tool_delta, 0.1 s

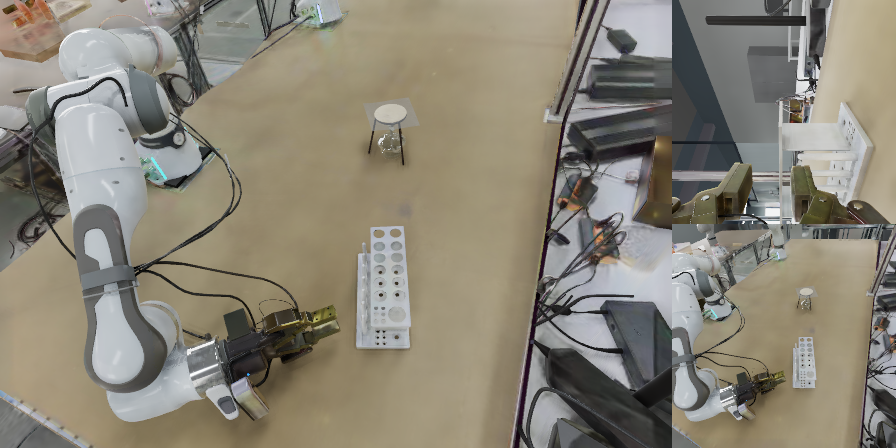R -84 622 320, 94 1 34, -1 100 0, 32. Camera 724, -9 75 65, 99 12 0

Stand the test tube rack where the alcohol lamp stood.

R509501496500501501499
